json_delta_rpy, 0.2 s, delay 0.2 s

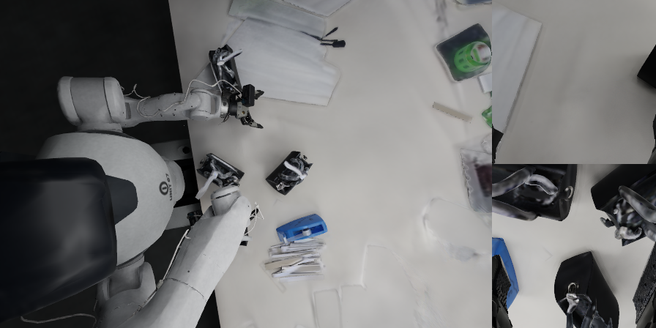R 254 -98 292, -16 -11 -98, -17 98 -8, 100. L 453 231 221, 95 -17 -26, -16 -99 3, 120. Camera 341 14 1036, 1 3 -100, 99 -16 1

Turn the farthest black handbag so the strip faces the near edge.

{"right": {"position": {"x": -5.4, "y": 23.5, "z": -0.1}, "rotation": {"roll": 0.5, "pitch": -2.1, "yaw": -12.7}}}
